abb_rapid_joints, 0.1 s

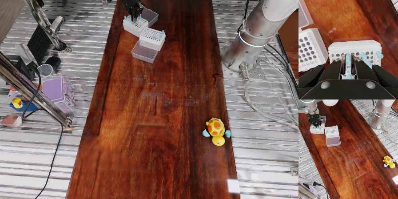R joints -15 -24 9 115 -6 49 -55, 537 -166 91, 0 0 -100, 80 -60 0, 9. Camera 399 597 691, 4 -45 -89, -100 -7 0
MoveAbsJ [-14.6,-24.2,8.8,115.4,-5.8,49.5,-55.2], vmax, fine, tool0;
g_MoveTo 8.8;

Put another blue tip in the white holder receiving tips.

MoveAbsJ [-14.5,-25.0,8.5,115.9,-6.1,50.5,-55.1], vmax, fine, tool0;
g_MoveTo 0.0;
